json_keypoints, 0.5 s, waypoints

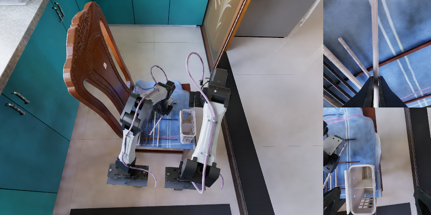R 282 -201 311, 46 -1 -89, -3 -100 0, 90. L 338 -14 51, -6 -1 -100, -46 -89 3, 5. Camera -140 -36 970, 50 3 -87, 6 -100 0
{"right": {"points": [225.9, -199.9, 417.6, 283.0, -146.3, 311.5, 280.2, -255.8, 311.2]}, "left": {"points": [345.5, -13.1, 170.8, 332.7, -25.3, 51.5, 344.2, -2.8, 50.6]}}

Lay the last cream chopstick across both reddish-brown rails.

{"right": {"points": [225.7, -199.8, 417.7, 282.9, -146.1, 311.6, 280.2, -255.7, 311.3]}, "left": {"points": [314.2, -14.8, 173.4, 312.7, -24.9, 53.4, 313.5, -4.9, 53.3]}}
